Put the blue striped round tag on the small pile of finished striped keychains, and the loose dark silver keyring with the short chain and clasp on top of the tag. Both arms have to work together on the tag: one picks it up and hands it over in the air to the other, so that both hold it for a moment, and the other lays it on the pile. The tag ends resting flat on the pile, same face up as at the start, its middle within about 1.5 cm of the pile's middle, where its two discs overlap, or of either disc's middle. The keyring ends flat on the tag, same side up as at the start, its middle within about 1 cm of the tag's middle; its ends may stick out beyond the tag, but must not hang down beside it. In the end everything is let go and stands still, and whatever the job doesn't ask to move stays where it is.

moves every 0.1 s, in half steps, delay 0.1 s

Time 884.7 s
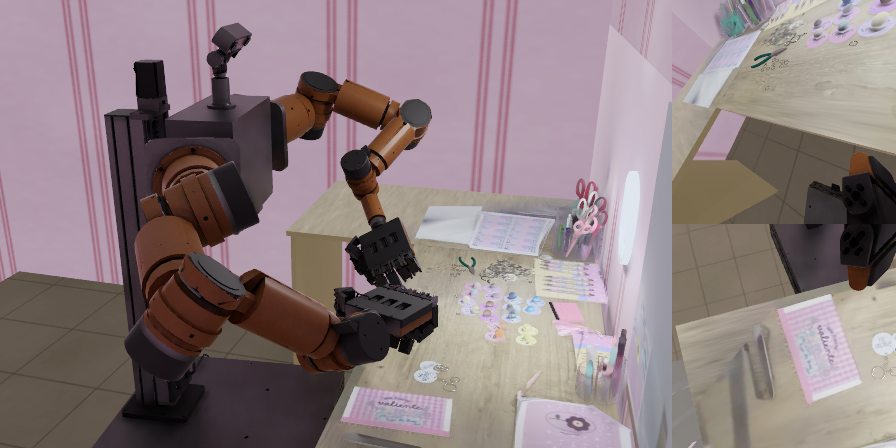C520 R524681567486597518405491471050e455605472 L540708690526589538569511429050e560604768 E500537

L503502508e504508512
L503500508e504508512
L501500508
L501500506
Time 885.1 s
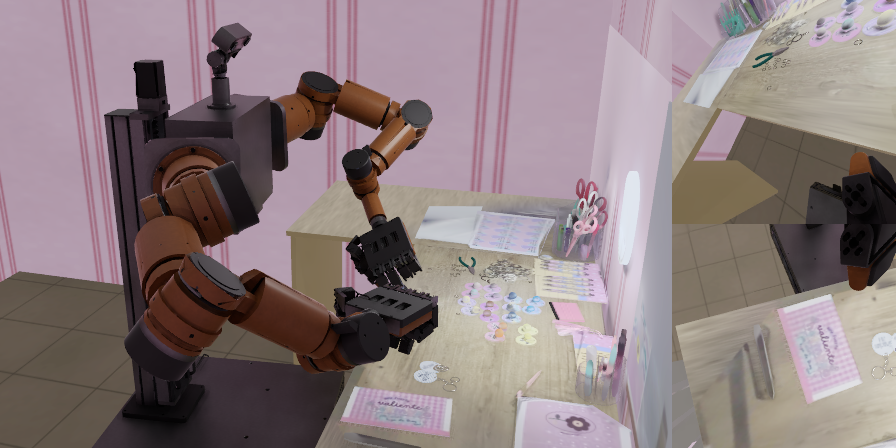C520 R524681567486597518405491471050e455605472 L541708691526589539569511429050e560605770 E500537

L501500504
L501500504
L501500506500498500500
L501500506
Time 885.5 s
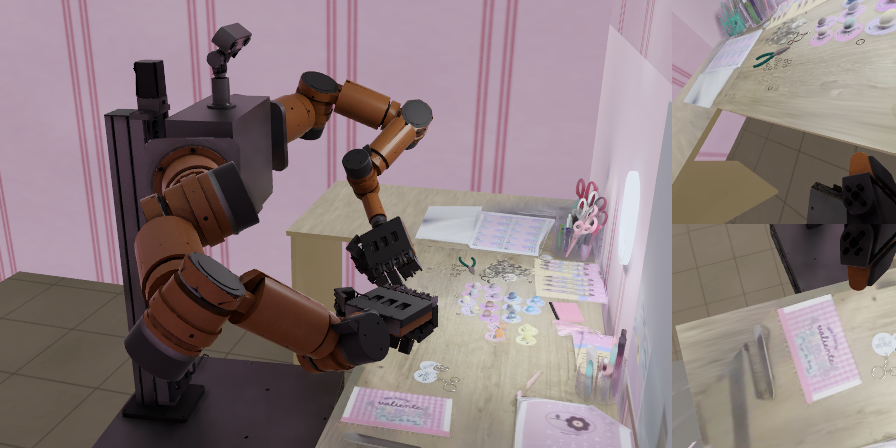C520 R524681567486597518405491471050e455605472 L541708692526589539570511429050e560605771 E500537

L501500506
L501500506
L501500506
L501500504
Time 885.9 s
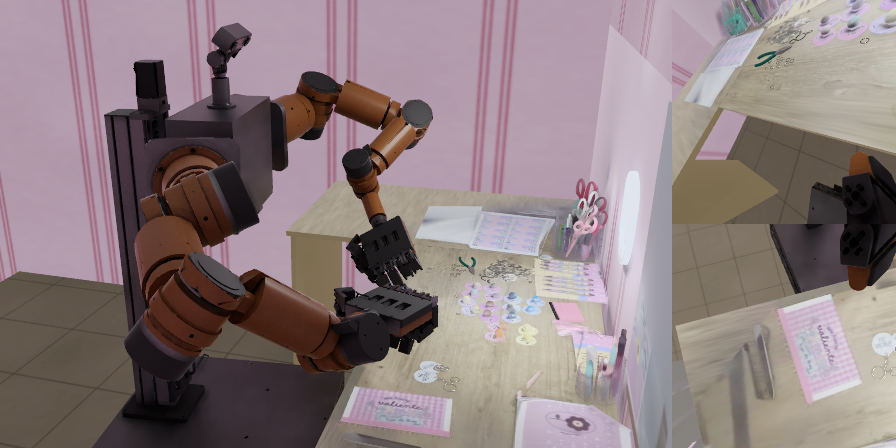C520 R524681567486597518405491471050e455605472 L541708693525589539570511429050e561605772 E500537

L503500504
L501500504
hold
hold
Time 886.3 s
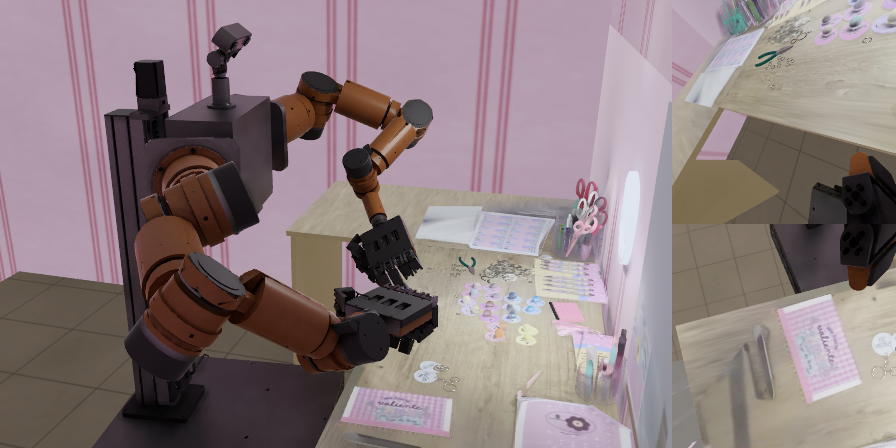C520 R524681567486597518405491471050e455605472 L541708694525589539570511429050e561605772 E500537

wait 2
L500488500
L500476500
L501480494
L500490490498498500500
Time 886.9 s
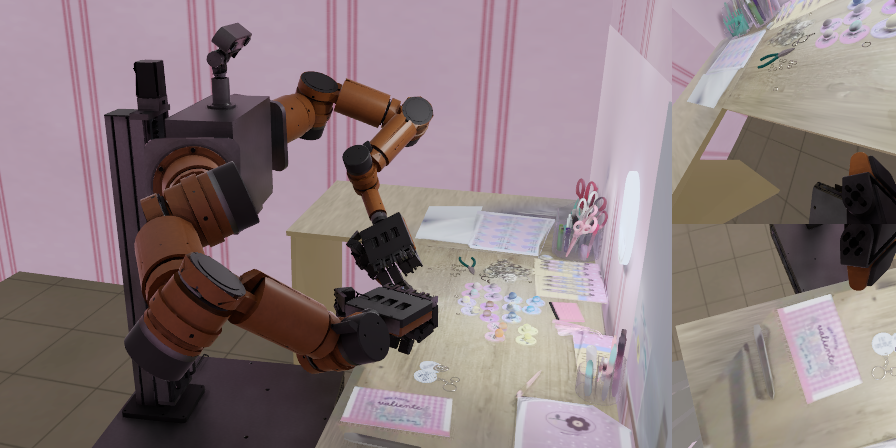C520 R524681567486597518405491471050e455605472 L541705694525589539570511430050e561603772 E500537

L498494490496500503500
L497494492
L499494492
L499496492498500500500
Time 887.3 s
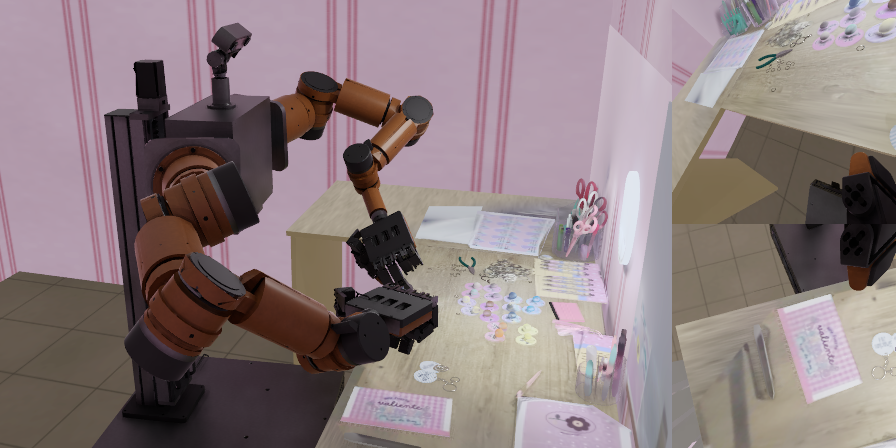C520 R524681567486597518405491471050e455605472 L541704692524590538570511429050e561602772 E500537

L499496496
L499498496498500502500
L499500494
L499500494
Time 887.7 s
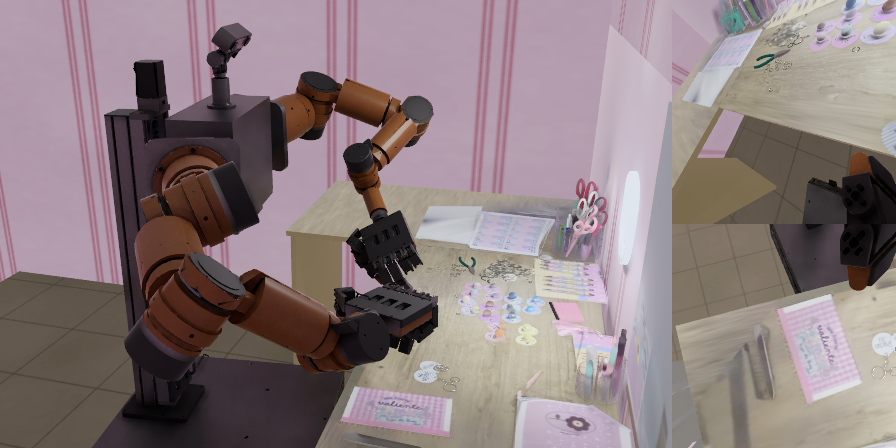C520 R524681567486597518405491471050e455605472 L540704691523590536570511429050e561602772 E500537

L499498494498500502500
L499498494
hold
L499500496498500500500
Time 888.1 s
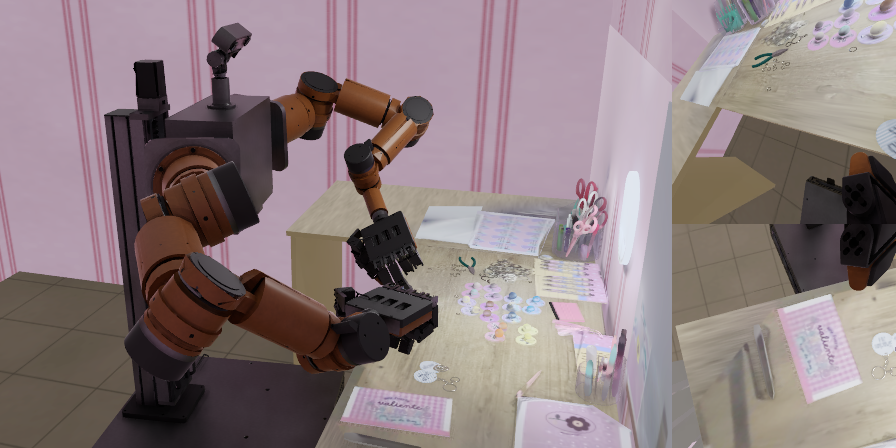C520 R524681567486597518405491471050e455605472 L540704690522591536570511429050e561603772 E500537

L499500494
L499500496498500500500
L499498496
L499500496498500502500
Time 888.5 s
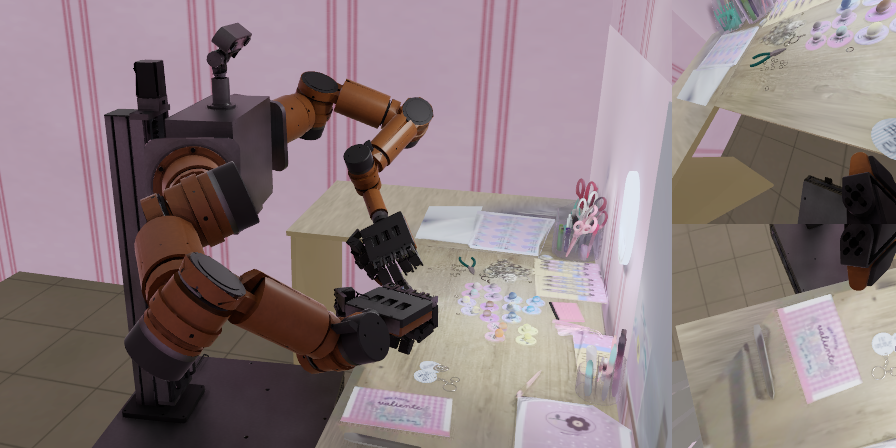C520 R524681567486597518405491471050e455605472 L540704689522591534570510429050e561603772 E500537

L499500494
L499500496
L497498496
hold
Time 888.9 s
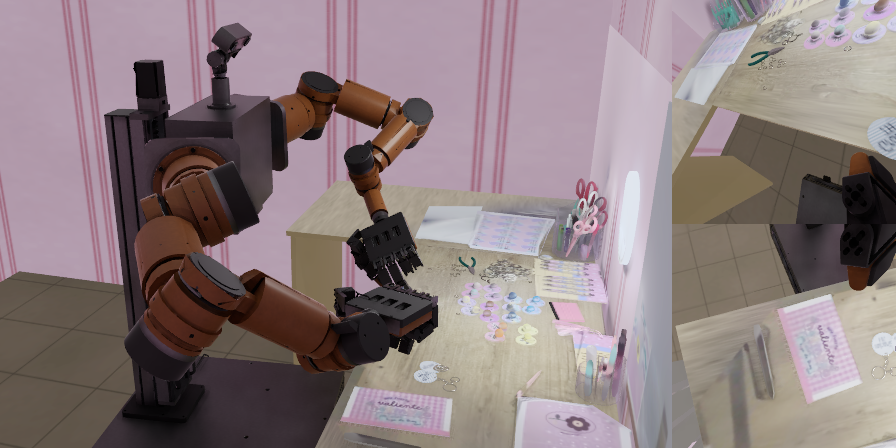C520 R524681567486597518405491471050e455605472 L540704688521592534569510429050e561604772 E500537

hold
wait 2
L502504502498500500500
L504508501
L503510504
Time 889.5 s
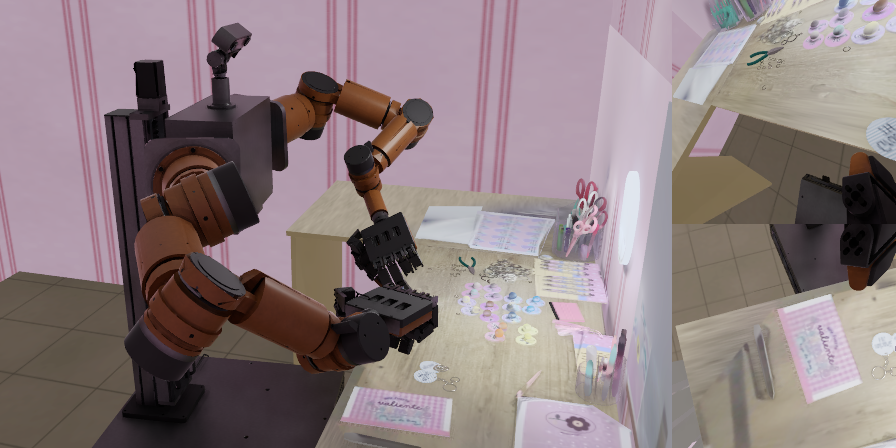C520 R524681567486597518405491471050e455605472 L540704687521592533569509429050e561605773 E500537

L502508502
L500506502
L500506502
L502506502498500502500
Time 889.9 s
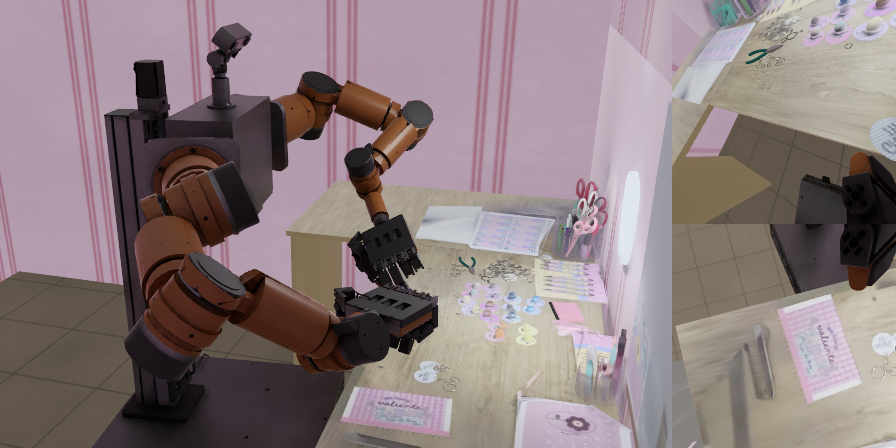C520 R524681567486597518405491471050e455605472 L540706688521592533569509429050e561606773 E500537

hold
L500504502e499494492
L498504500e496494488
L500504500
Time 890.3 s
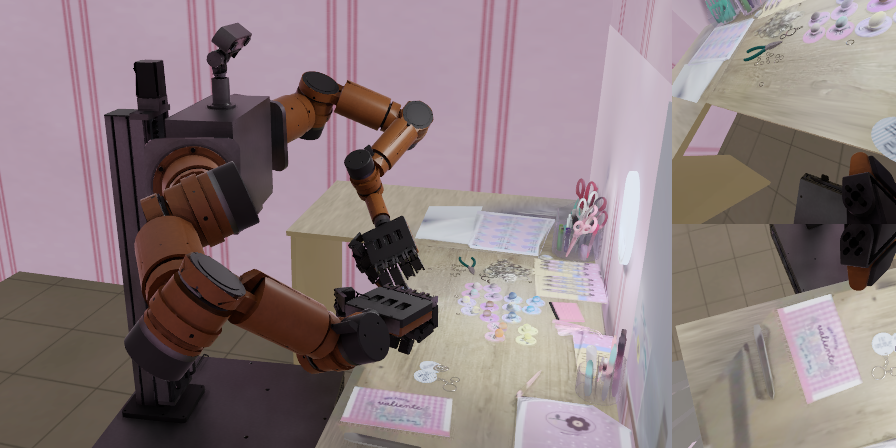C520 R524681567486597518405491471050e455605472 L541707688520593532569510429050e561606773 E500537

L500504500
L500504500
L498504500
L496502501
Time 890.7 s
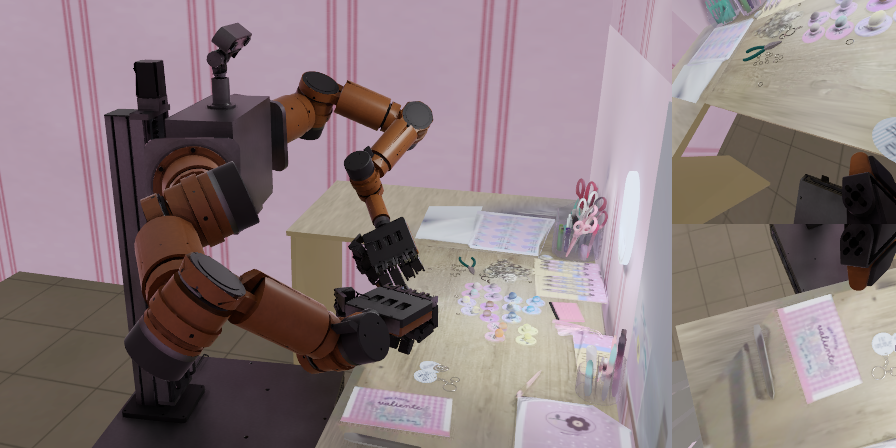C520 R524681567486597518405491471050e455605472 L541707688520593532569509429050e561606773 E500537

L496502503
L494502503
L494502503
L494502501
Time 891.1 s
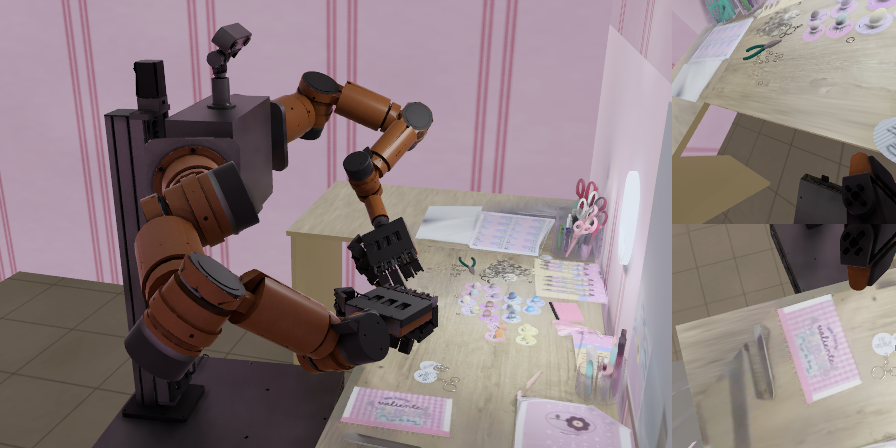C520 R524681567486597518405491471050e455605472 L540708688520593532569509429050e561607773 E500537

L496502501
hold
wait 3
L494500503
L488500504
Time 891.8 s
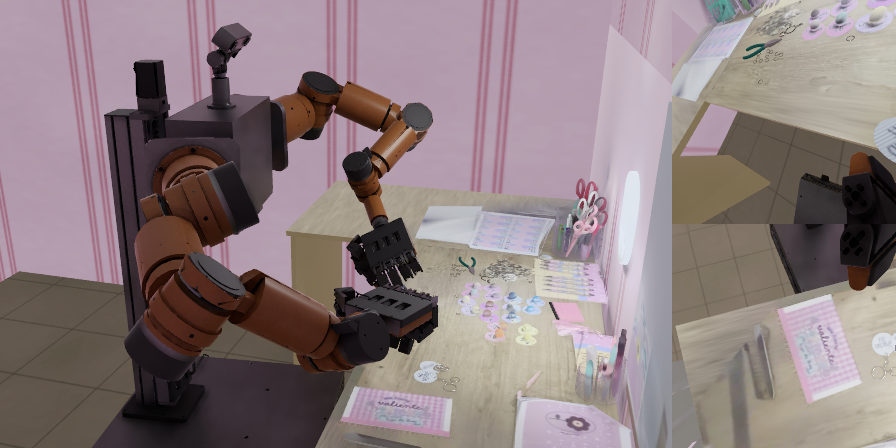C520 R524681567486597518405491471050e455605472 L539708688520593532569509429050e561607772 E500537

L487500504
L487500504
L490500504
L496500501
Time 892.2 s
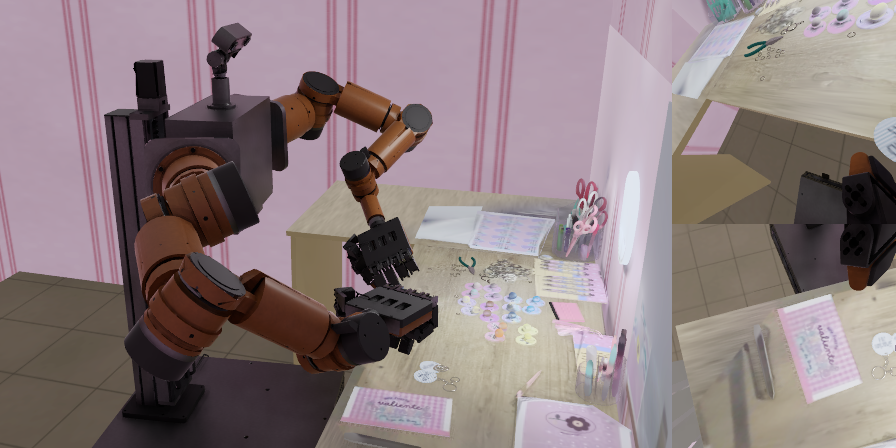C520 R524681567486597518405491471050e455605472 L537708689520593532569509429050e561608772 E500537

L498486500500500498500
L498472500
L491478495491502485500
L485486492483504472500
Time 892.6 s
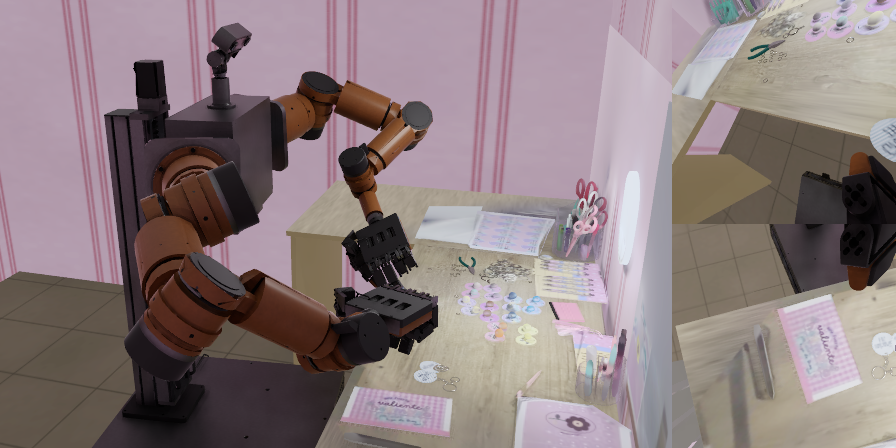C520 R524681567486597518405491471050e455605472 L537704689524592531570506428050e560607771 E500537

L473496494481506473500
L477498494483506470500
L477498494483506470494
L475500494481504473494
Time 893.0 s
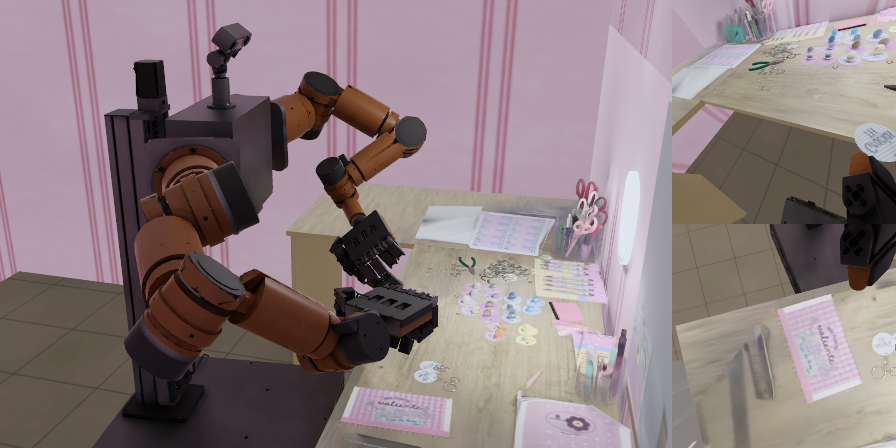C520 R524681567486597518405491471050e455605472 L533702687546587517565480427048e555617763 E500537

L477502496483504470500
L477502496483506470500
L479504495481506473500e456552467
L483504495481506473500e452550468
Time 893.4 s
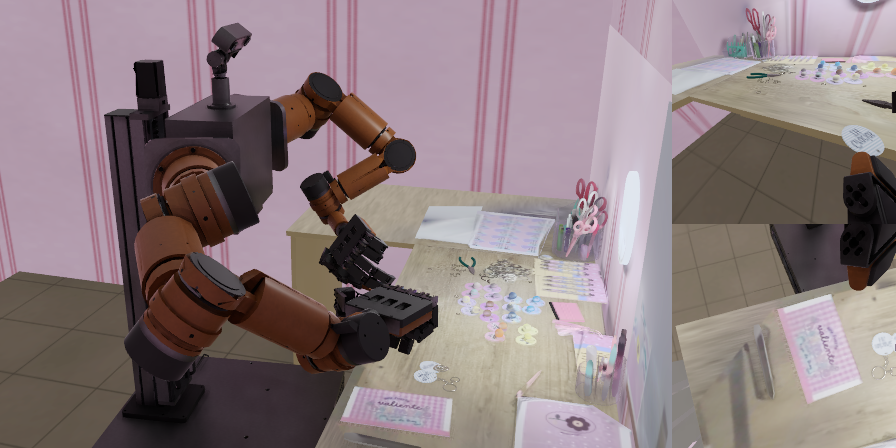C520 R524681567486597518405491471050e455605472 L530702686565576503556455430045e548632759 E500537

L485504494483506470491
L487508496483504470491
L488510498481504471500
L489512498481506471500
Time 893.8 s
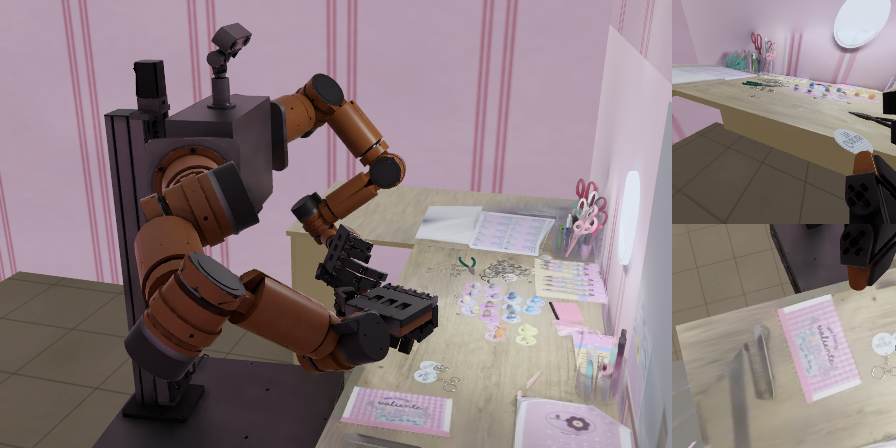C520 R524681567486597518405491471050e455605472 L528703684581559491540435436035e538643755 E500537

L494514499483506472500
L496514501485504474500
L496510501489502482500
L496508501491502485500
